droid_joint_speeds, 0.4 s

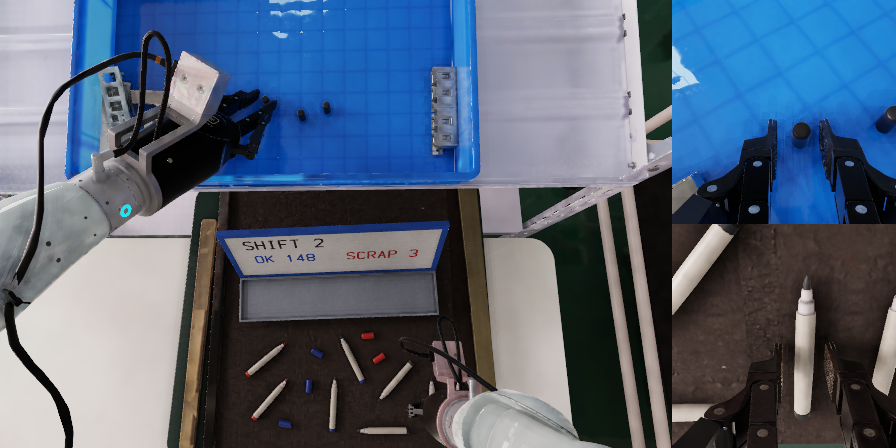R joints 89 -76 -106 69 -102 -62 150, 306 -122 45, -9 1 -100, 3 -100 -1, 24. L joints -97 60 66 -46 93 38 -62, 745 167 342, 73 -36 -58, -49 -87 -8, 24. Camera 452 25 871, 22 6 -97, 5 -100 -5

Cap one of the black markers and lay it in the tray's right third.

[-0.02, 0.01, 0.05, 0.00, -0.04, -0.04, -0.01, 0.75, 0.00, 0.00, -0.01, 0.01, -0.01, 0.00, 0.02, 0.76]
